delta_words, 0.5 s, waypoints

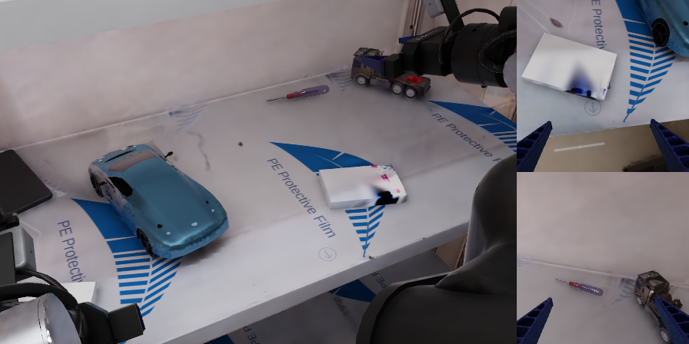R 219 408 842, -62 24 75, 77 -2 64, 103. L -202 486 318, -15 74 66, 94 -11 33, 103. Camera 553, 0 63 78, 100 0 0

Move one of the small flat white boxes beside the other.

L left 51 up 19 away 47 tipnear 2 ccw 13 tipleft 5
